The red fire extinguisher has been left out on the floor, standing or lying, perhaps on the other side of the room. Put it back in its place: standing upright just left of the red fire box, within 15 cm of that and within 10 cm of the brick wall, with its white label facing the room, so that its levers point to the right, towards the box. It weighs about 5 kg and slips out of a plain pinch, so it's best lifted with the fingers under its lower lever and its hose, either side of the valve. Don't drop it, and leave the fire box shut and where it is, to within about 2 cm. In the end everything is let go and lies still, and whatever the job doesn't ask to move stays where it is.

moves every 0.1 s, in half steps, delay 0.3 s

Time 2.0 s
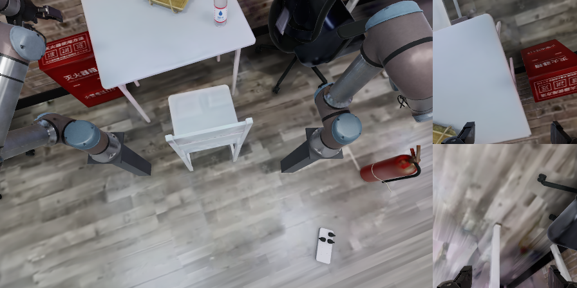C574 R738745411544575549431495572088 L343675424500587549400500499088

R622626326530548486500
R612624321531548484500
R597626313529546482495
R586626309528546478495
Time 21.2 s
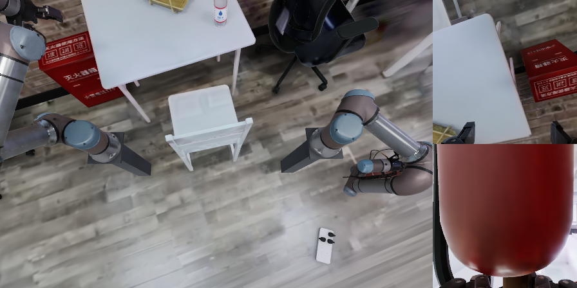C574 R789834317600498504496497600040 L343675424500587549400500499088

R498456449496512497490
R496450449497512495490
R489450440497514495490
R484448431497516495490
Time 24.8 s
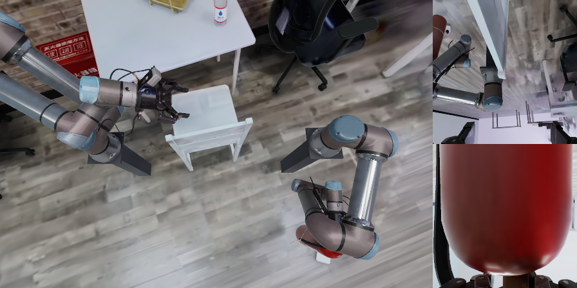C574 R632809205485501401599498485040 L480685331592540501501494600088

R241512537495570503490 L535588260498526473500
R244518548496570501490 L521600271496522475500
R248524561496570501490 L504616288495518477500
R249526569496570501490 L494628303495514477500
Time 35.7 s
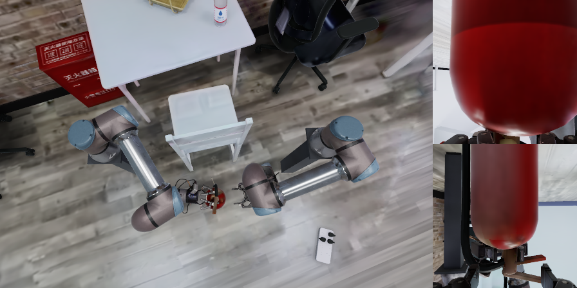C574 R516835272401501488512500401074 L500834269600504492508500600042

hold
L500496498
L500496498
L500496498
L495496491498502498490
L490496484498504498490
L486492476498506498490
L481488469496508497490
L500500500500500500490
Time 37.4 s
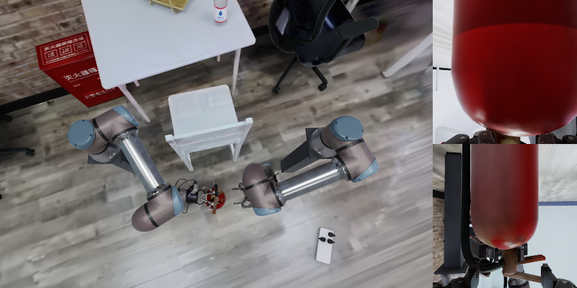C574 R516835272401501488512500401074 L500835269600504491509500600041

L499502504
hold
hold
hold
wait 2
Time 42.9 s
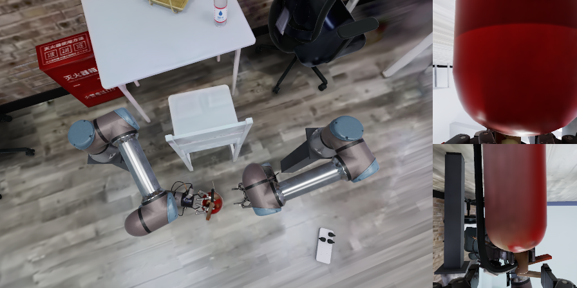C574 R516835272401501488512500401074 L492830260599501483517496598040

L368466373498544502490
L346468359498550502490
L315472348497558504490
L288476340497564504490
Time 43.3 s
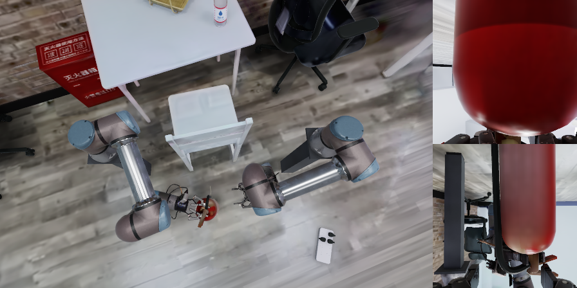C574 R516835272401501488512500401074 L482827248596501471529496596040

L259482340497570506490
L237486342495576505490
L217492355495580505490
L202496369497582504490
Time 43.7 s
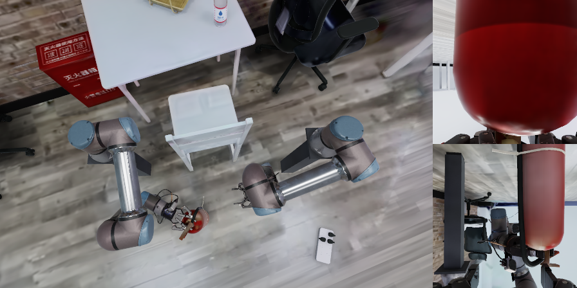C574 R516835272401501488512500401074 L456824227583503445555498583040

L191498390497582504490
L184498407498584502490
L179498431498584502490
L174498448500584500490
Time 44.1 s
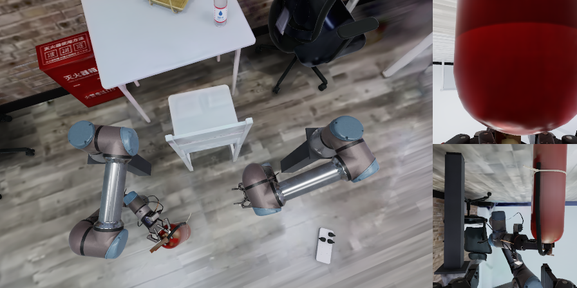C574 R516835272401501488512500401074 L425823211564503423577500564040

L172498472500586500490
L170498490500586500490
L170498512500586500490
L172498531498586500490
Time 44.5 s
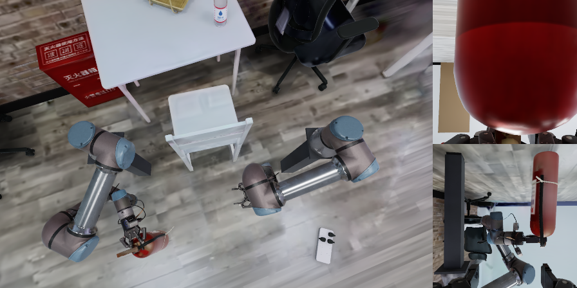C574 R516835272401501488512500401074 L382823201529503404596501529040

L174498553498586500490
L177498572498586500490
L184498593500586500490
L188496610500586502490
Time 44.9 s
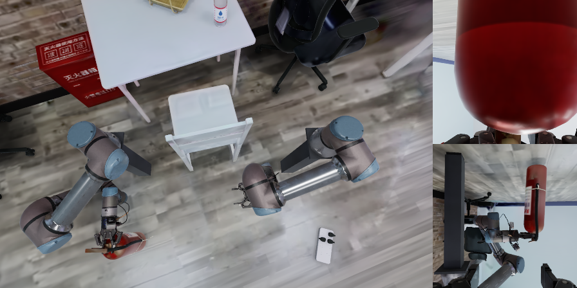C574 R516835272401501488512500401074 L346823202498503400600501498040

L197496630500586502490
L202496647500586502490
L212494664498584502490
L218494677498584502490
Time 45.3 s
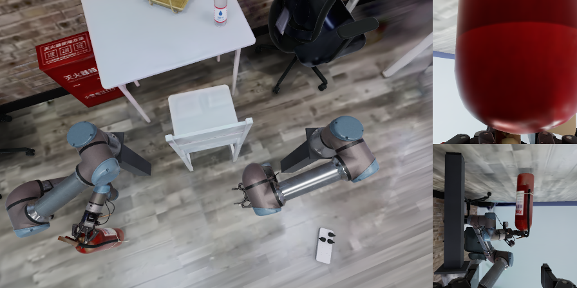C574 R516835272401501488512500401074 L308823213463503407593501463040

L229492695498584502490
L240492707498582502490
L253492723498582502490
L264492735500582502490
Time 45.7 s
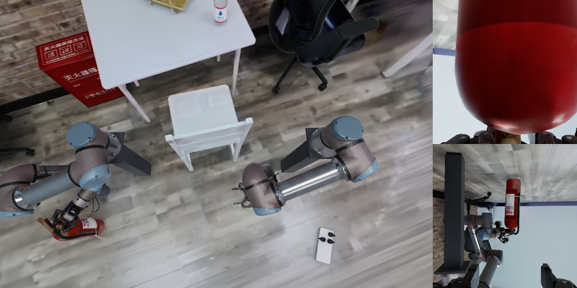C574 R516835272401501488512500401074 L273823232433503426574501433040

L278490747499580504490
L289490757499580504490
L303490769499578504490
L314488777499576504490
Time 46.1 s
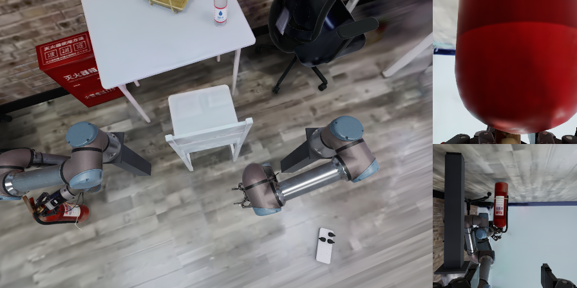C574 R516835272401501488512500401074 L244823258412503453547500412040

L331488786499574504490
L342488793499572504490
L357486800499572504490
L368486806499570504490
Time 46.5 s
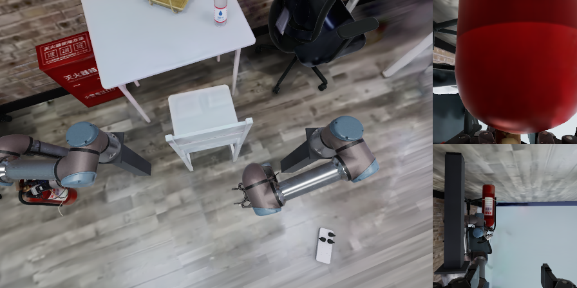C574 R516835272401501488512500401074 L220823290401503484516500401040

L383484812499568504490
L395484818499568504490
L410482822499566504490
L422482824499564504490
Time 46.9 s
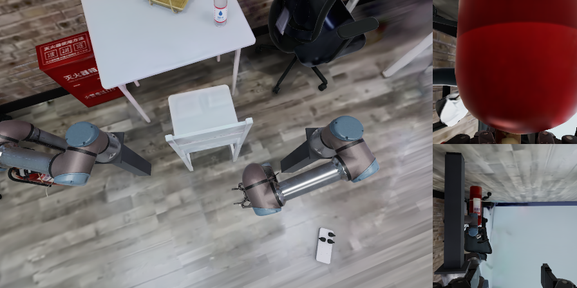C574 R516835272401501488512500401074 L203823326401503513487500401040

L438482826501562504490
L449480830501560504490
L463480832501560504490
L475478834501558504490
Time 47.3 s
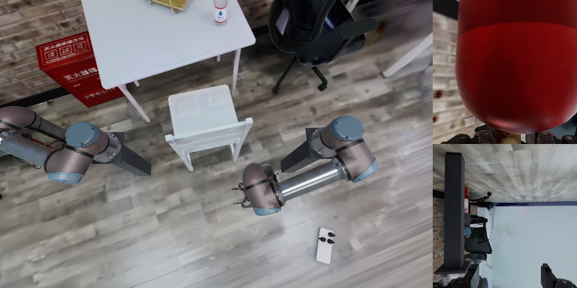C574 R516835272401501488512500401074 L192824364408504540460500408040

L490478832501556506490
L500476830503554507490
L513480814503550505490
L523486799501548504490
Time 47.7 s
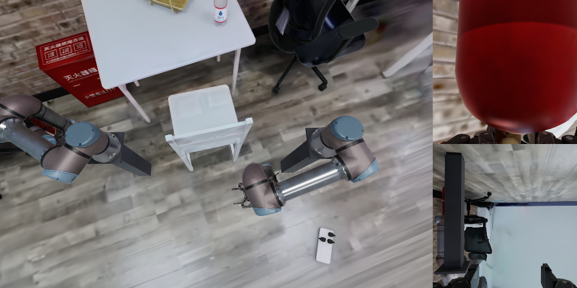C574 R516835272401501488512500401074 L188823403421504561439500421039

L528494767501542504490
L531500744501538504490
L529512705501530504490
L528524672502526502490
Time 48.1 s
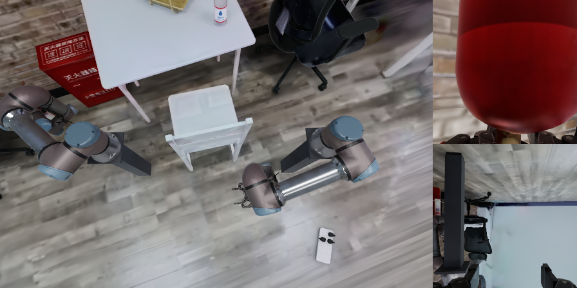C574 R516835272401501488512500401074 L189823441435503576424500435039

L522528631504518503490
L517530600504514503490
L512528567504508503490
L507524544503506505490
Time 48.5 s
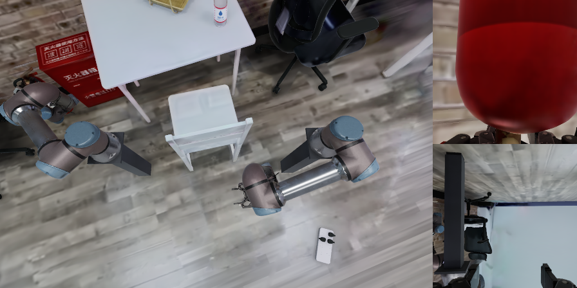C574 R516835272401501488512500401074 L193826464445503584416500445039

L498520528502504502490
L491518519
L484516514498502500490
L482514513
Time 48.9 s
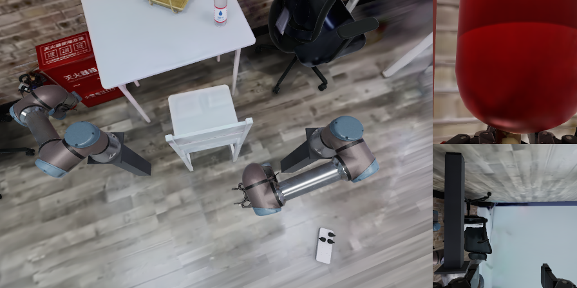C574 R516835272401501488512500401074 L194832472448503586414500448039

L482506509
L487498506
L491498503
L494498499
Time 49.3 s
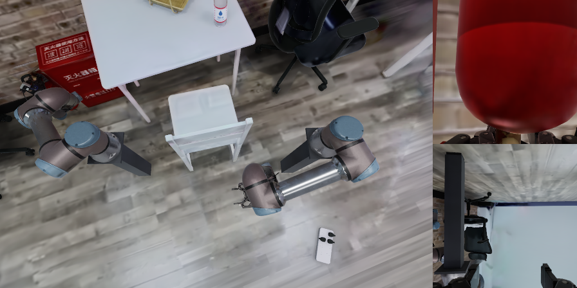C574 R516835272401501488512500401074 L193835474449504586414500449039

L496496499
L496496497
L496496497
L498496498
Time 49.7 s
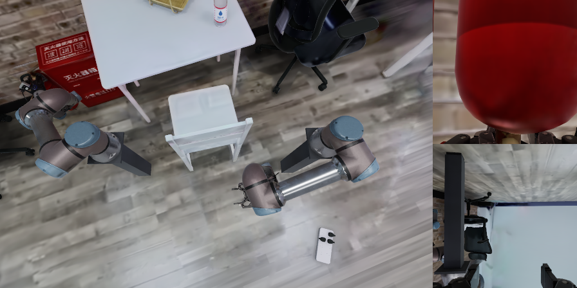C574 R516835272401501488512500401074 L192835474449504586414500449039

L498496498
L498496498
L496496497
L496496497
L496496497
L498498498500498502535
L498500498500498502535
L498502498500498502535
L498504498500498502535
L498506498500500500531
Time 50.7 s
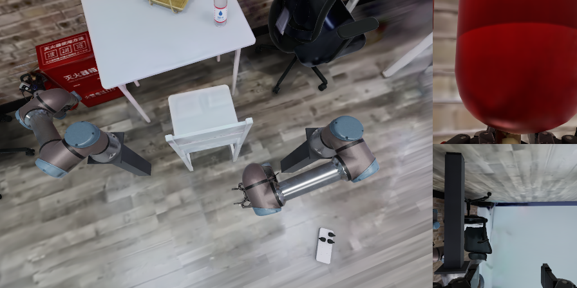C574 R516835272401501488512500401074 L192835474449504586414500449041

L498506498500500500516
L500506498
L500504498
L498504498
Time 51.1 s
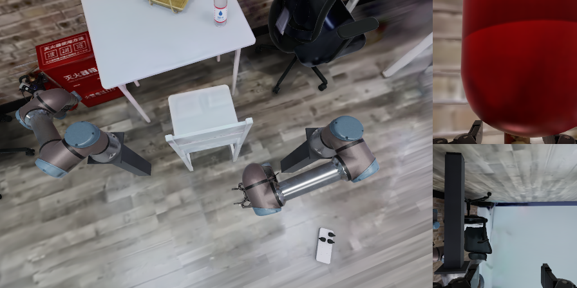C574 R516835272401501488512500401074 L192835474449504586414500449074

L500504498
L500504498
L500504498
L500504498
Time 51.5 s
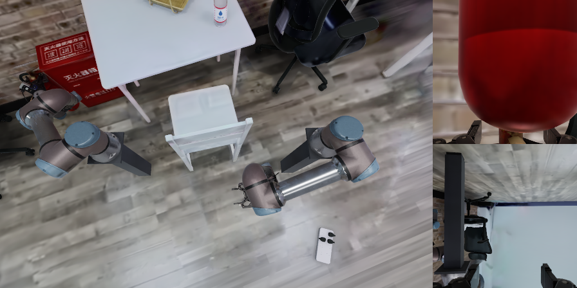C574 R516835272401501488512500401074 L192835474449504586414500449074

hold
hold
hold
hold
hold
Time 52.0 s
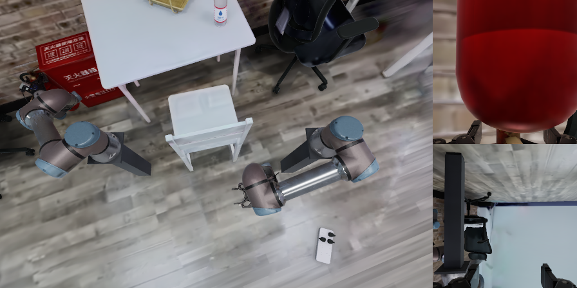C574 R516835272401501488512500401074 L192835474449504586414500449074

L511500479
L524500461
L546498424
L564492397
L578490372
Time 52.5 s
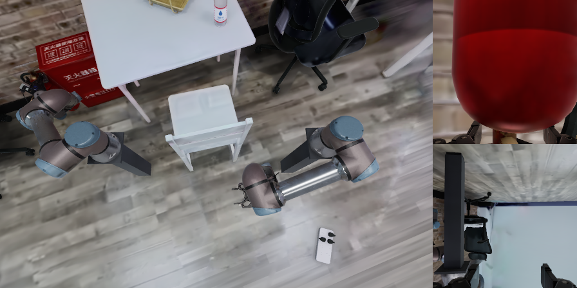C574 R516835272401501488512500401074 L193836473449504586414500449074

L586488359
L578488372
L570488389
L548492424
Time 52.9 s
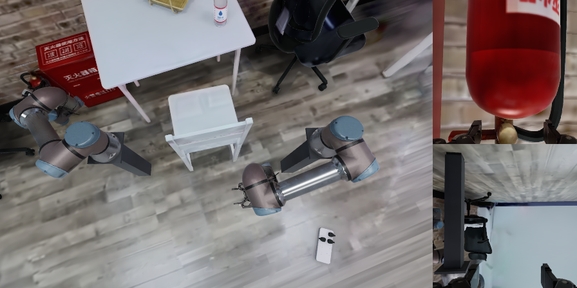C574 R516835272401501488512500401074 L200836460449504586414500449074

L531494454
L516496476
L508496489
L503496496
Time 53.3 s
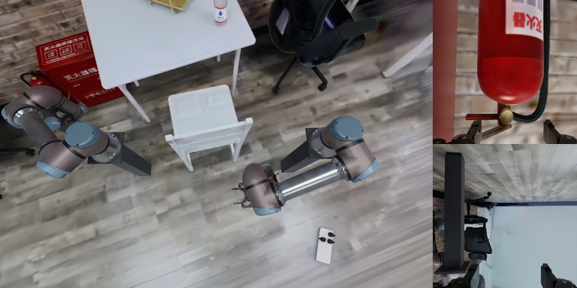C574 R516835272401501488512500401074 L208835447449504586414500449074

hold
hold
hold
hold
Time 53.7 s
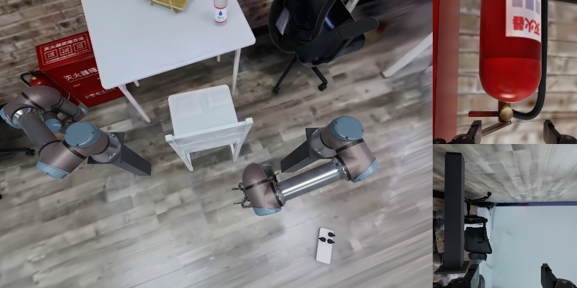C574 R516835272401501488512500401074 L209834446449504586414500449074

hold
hold
hold
hold
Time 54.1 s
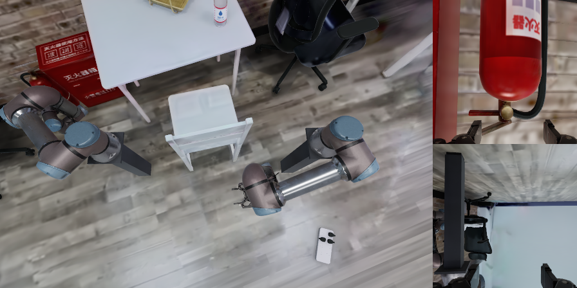C574 R516835272401501488512500401074 L209834446449504586414500449074

hold
hold
hold
hold
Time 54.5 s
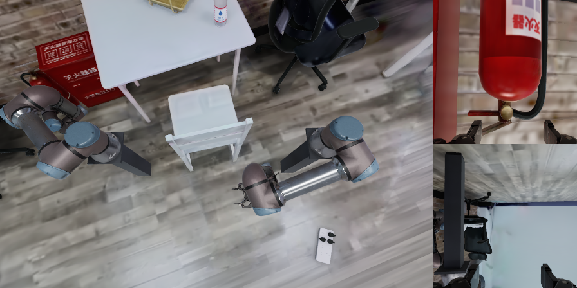C574 R516835272401501488512500401074 L208834446449504586414500449074

hold
hold
hold
hold
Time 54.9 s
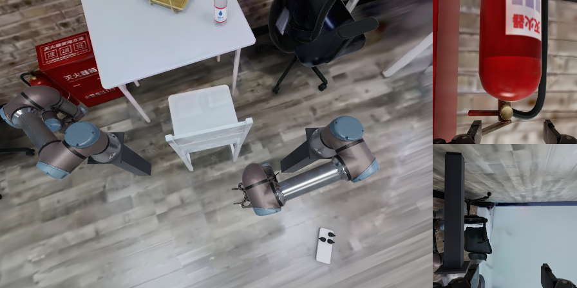C574 R516835272401501488512500401074 L208834446449504586414500449074

done
